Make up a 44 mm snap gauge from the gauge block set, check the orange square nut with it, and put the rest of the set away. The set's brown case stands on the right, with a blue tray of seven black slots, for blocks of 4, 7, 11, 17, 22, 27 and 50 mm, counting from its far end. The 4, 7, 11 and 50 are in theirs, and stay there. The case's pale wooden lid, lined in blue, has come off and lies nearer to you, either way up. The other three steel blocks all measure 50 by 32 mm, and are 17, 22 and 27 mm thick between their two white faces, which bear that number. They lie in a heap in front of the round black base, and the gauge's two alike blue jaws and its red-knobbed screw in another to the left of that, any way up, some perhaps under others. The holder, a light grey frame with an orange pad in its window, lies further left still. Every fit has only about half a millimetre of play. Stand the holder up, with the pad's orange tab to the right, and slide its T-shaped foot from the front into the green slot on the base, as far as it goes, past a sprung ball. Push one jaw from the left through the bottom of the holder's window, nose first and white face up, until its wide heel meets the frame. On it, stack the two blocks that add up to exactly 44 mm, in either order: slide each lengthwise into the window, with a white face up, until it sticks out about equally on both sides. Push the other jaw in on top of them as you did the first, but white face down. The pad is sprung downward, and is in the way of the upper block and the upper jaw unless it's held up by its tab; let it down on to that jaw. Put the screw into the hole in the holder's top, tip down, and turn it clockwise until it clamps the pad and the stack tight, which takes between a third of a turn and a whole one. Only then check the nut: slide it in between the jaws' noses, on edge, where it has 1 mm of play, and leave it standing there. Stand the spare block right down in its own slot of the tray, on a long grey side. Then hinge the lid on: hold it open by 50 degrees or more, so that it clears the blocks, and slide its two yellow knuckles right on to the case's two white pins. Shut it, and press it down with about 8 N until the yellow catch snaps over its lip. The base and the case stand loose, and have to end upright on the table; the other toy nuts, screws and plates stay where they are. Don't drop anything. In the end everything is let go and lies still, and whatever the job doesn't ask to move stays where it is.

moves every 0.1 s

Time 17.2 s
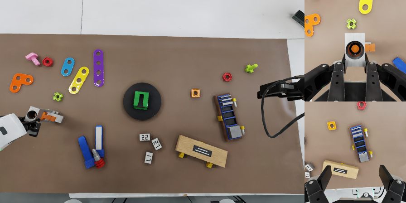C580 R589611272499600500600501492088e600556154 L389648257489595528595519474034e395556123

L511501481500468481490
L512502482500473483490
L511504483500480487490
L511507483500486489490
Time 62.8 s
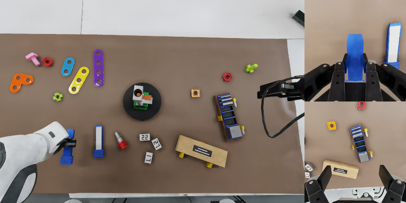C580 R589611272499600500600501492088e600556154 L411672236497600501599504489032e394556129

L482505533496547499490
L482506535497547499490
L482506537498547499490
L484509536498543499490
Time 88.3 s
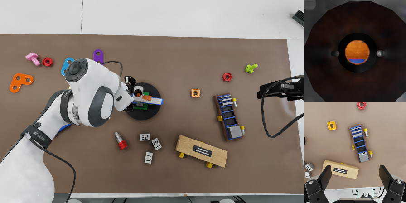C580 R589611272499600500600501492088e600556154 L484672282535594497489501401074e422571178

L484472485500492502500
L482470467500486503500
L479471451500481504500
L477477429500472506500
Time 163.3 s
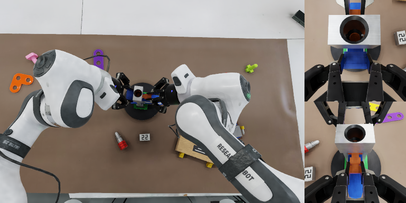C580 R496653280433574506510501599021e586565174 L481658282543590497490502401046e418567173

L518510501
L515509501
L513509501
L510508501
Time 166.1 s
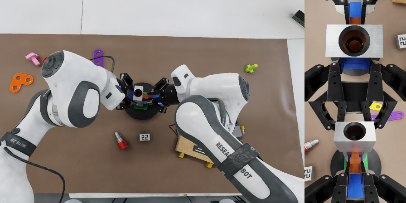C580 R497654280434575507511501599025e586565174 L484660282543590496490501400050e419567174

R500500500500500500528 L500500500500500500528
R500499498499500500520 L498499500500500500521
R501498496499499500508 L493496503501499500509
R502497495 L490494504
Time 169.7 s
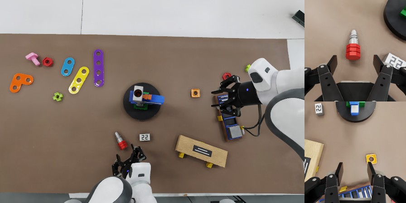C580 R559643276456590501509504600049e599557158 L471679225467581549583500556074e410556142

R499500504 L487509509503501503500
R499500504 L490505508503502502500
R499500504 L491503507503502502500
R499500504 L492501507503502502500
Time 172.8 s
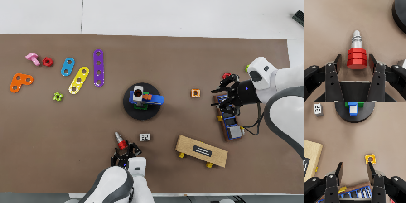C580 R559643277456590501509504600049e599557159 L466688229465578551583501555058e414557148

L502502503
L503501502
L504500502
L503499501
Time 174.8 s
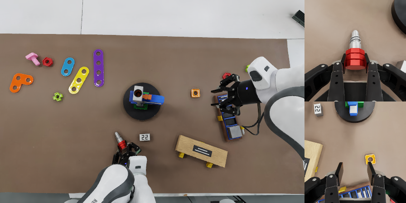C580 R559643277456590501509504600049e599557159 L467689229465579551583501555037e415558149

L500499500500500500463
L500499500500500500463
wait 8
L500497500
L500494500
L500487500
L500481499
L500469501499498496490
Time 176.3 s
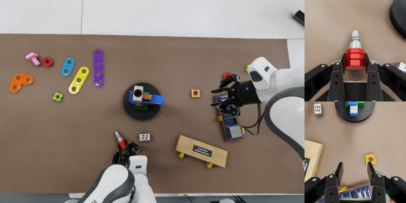C580 R559643277456590501509504600049e599557159 L468687230465578552583500556037e414557148

L500459501498497493490
L501445506496493487490
L502436511495491482490
L504429518494486475490
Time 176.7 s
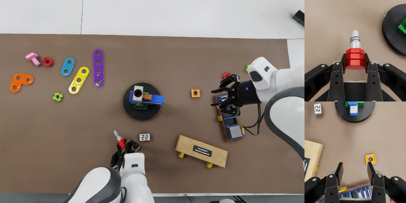C580 R559643277456590501509504600049e599557159 L469673233471584546578492563037e408556141

L507426524492483469490
L510425528490480465490
L512425533488478463490
L514425535486476463490
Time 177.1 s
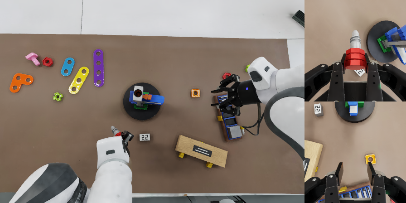C580 R559643277456590501509504600049e599557159 L472650241493594533556477580037e399555135

L514425536484475465490
L515426536481474467490
L518427537478474469490
L522437544475475470490
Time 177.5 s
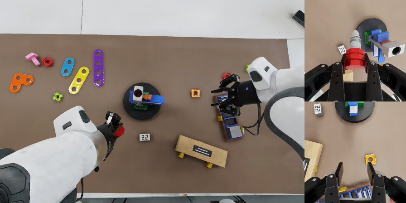C580 R559643277456590501509504600049e599557159 L474627249519597516523480595037e398555138

L526447552473475472490
L530464564471475474490
L534476573468474476490
L536493578467475479490
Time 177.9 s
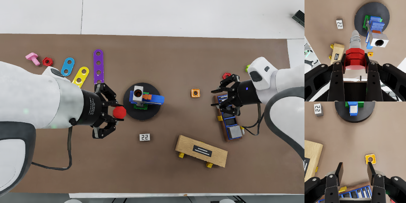C580 R559643277456590501509504600049e599557159 L479614263543590496495506600037e405558154

L536504581467477481490
L532513575471481484490
L528516568475484486490
L522514553481488489490
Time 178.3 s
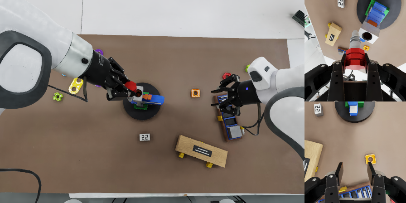C580 R559643277456590501509504600049e599557159 L486620281558579481480536591037e415568177

L517510540486491491490
L512503526491494493490
L509499516495496494490
L506494510497497495490
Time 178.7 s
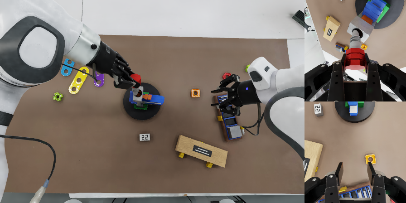C580 R559643277456590501509504600049e599557159 L489625288561576478477544587037e417575187

L505491508498497495490
L504491507498497495490
L504492507497497495490
L504493506497497495490
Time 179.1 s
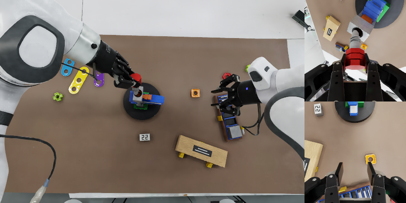C580 R559643277456590501509504600049e599557159 L489624288561576478477544587037e417576187

L504493506497497495490
L503495507498498496490
L502497505499499497490
L502499504
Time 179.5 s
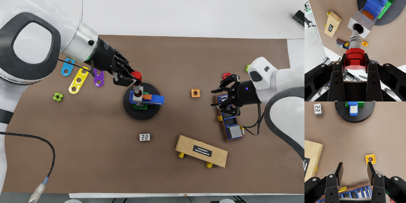C580 R559643277456590501509504600049e599557159 L490622289564573478477546586037e417576188

L502500502
hold
hold
hold
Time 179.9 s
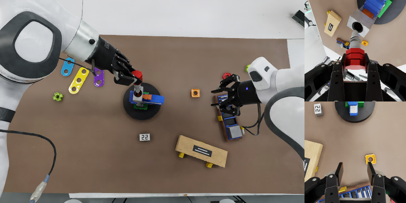C580 R559643277456590501509504600049e599557159 L490622290565573478477547586037e417577189

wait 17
L499500498502500500490
L499500497504500500490
L499500494509500500490
L499500492514500500490
L498501487520500501490
L496502482523501501490
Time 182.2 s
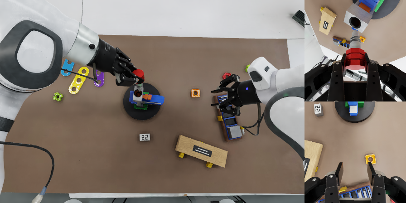C580 R559643277456590501509504600049e599557159 L492621290566574487477537590037e416572183

L493504477525501502490
L491505474526502503490
L490507474524502504490
L490507475523502504490
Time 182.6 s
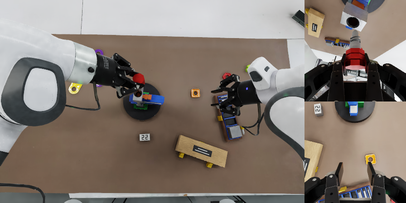C580 R559643277456590501509504600049e599557159 L492621287567574505476515596037e413564169

L491507479518502504490
L493507483514502504490
L494505488510502504490
L496504492508503503490
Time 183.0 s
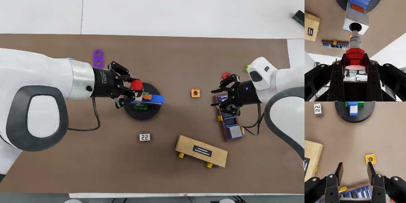C580 R559643277456590501509504600049e599557159 L491622283566574513476505597037e410560162

L497502495506503503490
L498501497505502503490
L499500498505502503490
L499500498505502503490
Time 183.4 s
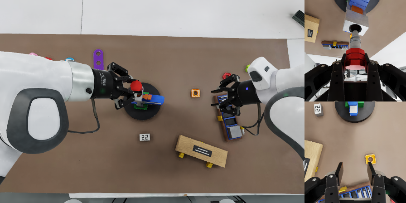C580 R559643277456590501509504600049e599557159 L490623283566574514476503597037e410560161

L499500497504502503490
L499500497502501502490
L498500498
L498500500
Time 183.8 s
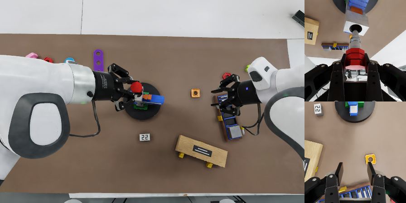C580 R559643277456590501509504600049e599557159 L490623281565575515478500597037e409559160

L498501501
hold
hold
hold
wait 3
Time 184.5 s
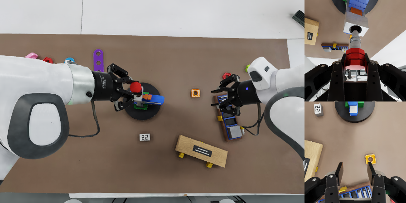C580 R559643277456590501509504600049e599557159 L490623282564575515477500597037e409559160

L501504501
L501508501
L501512501
L502515501
L503515502
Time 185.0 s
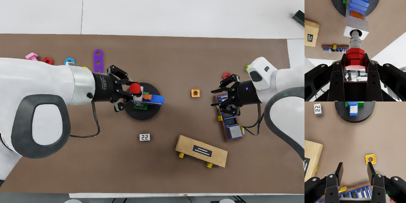C580 R559643277456590501509504600049e599557159 L489625281564576515478500597037e409559160

L504515502
L504511503
L504510503
L503508503
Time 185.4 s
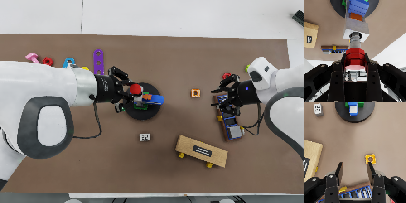C580 R559643277456590501509504600049e599557159 L489627281563576515478499597037e409559160

L503507503
L503507503
L503507503
L503506503
L503503503
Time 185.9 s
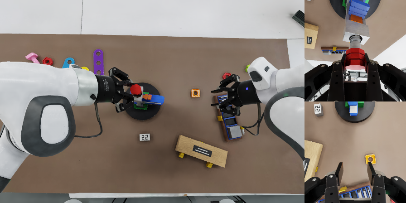C580 R559643277456590501509504600049e599557159 L489629281564576515478500597037e410559160

L503499502
L503497502
L502497501
L502497501
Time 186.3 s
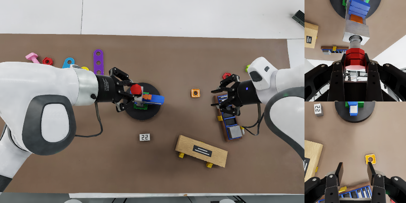C580 R559643277456590501509504600049e599557159 L490629281564575514477501597037e410560161

L502497501
L502497501
L502497501
L502497501
L502498501
L502498501
hold
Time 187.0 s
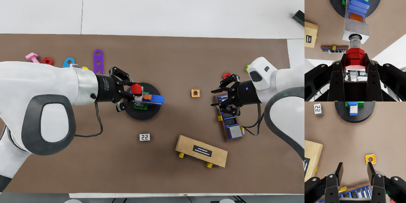C580 R559643277456590501509504600049e599557159 L490629282565575515478500597037e410560161

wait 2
L500503500
L500505499
L499507499
L499508499
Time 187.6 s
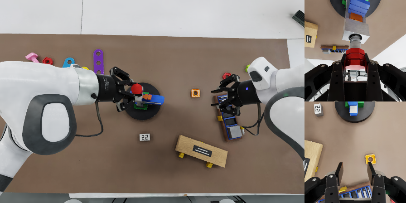C580 R559643277456590501509504600049e599557159 L490629282565575514478501597037e410560161

L499507499
L498505499
L498504498
L498504498
L498504498
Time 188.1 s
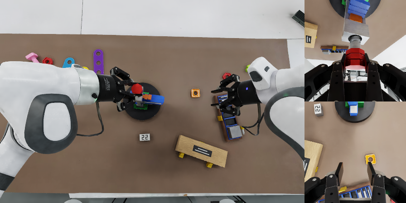C580 R559643277456590501509504600049e599557159 L490630282565575514478500597037e410560161

L498503498
L498503498
L498503498
L498503498
L498503497
L498503497
L497503495
L496504494
L496504494
L496504494
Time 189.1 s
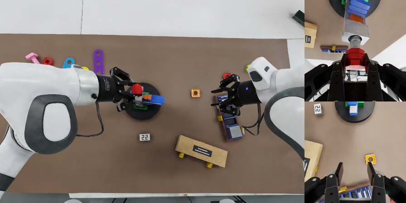C580 R559643277456590501509504600049e599557159 L490630282565575515477500597037e410560161

L497503494
L498500495
L498497495
L498496496
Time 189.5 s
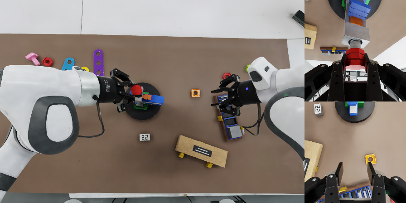C580 R559643277456590501509504600049e599557159 L490632282564575515477500597037e410560161

L498496496
L498496496
L498496496
L499496497
L499496497
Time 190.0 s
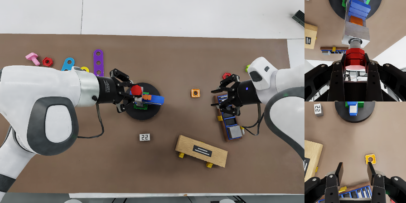C580 R559643277456590501509504600049e599557159 L490631281565575515477500597037e410560161

L499499497
L499502498
L499506498
L500510499
L500513499
L500516500
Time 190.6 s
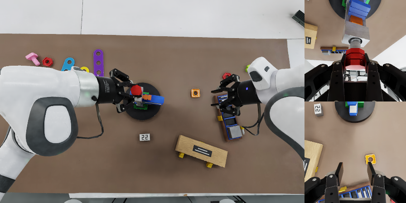C580 R559643277456590501509504600049e599557159 L490631281565575515477500597037e410560160

L500518500
L501519500
L501517500
L501516500
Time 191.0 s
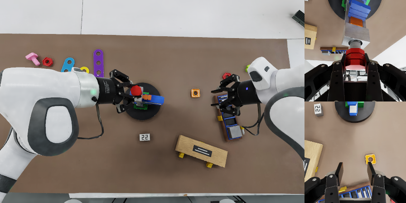C580 R559643277456590501509504600049e599557159 L489632281565574516477499597037e410560160

L501515500
L501515500
L501515500
L501515500
L501515500
L501515500
L501515500498501501533
L501515500498501501533
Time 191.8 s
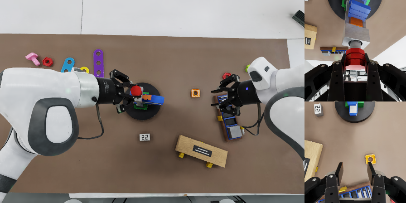C580 R559643277456590501509504600049e599557159 L489633281565574515477500597041e410560160

L501514501498501501533
L502512502499500501524
L503507505500500501513
L503503506
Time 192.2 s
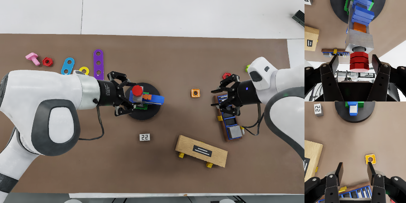C580 R559643277456590501509504600049e599557159 L489636279564575514478501597069e410560160

L504502507
L504501507
L504500507
L503499507
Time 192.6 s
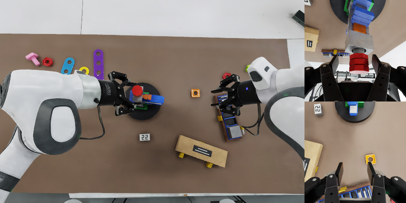C580 R559643277456590501509504600049e599557159 L489636280564575514478501598069e410560161

L503498506
L502499504
L501497502500500502500
L499495501499500505500
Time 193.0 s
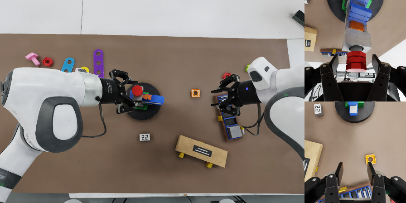C580 R559643277456590501509504600049e599557159 L490636281564575515478500598069e411560162

L498491500497499512500
L497488498495499518500
L497486497492498525500
L496486498491498531500
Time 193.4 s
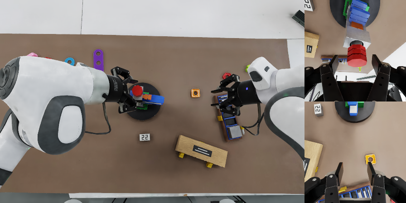C580 R559643277456590501509504600049e599557159 L490632281550586512479499598069e413561163

L495490501490497535500
L494494505491497537500
L494500508492496534500
L494505510493496531500
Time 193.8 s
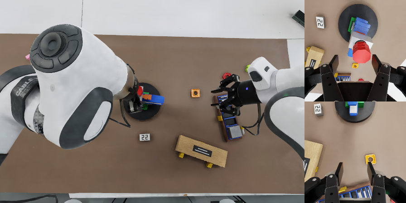C580 R559643277456590501509504600049e599557159 L490630279519598503480501598069e420566170

L493506511495496524500
L491504511497496518500
L489500509499496512500
L486496506500496508500
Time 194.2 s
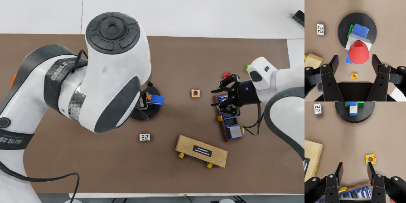C580 R559643277456590501509504600049e599557159 L492633281505600499479502598069e428573178

L485493503500496506500
L485493501501496506500
L485493500501496506500
L489495500501497504500
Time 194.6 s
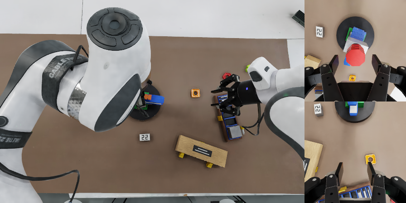C580 R559643277456590501509504600049e599557159 L489632282501600500477501597069e428573179

L494497499
L497499498
L498500498
L499500498
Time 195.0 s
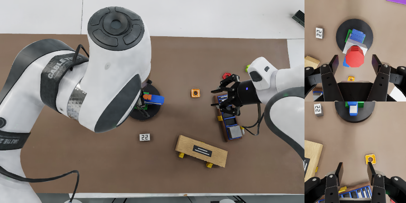C580 R559643277456590501509504600049e599557159 L488631282500600500476500597069e428573178

L499500498
hold
hold
hold
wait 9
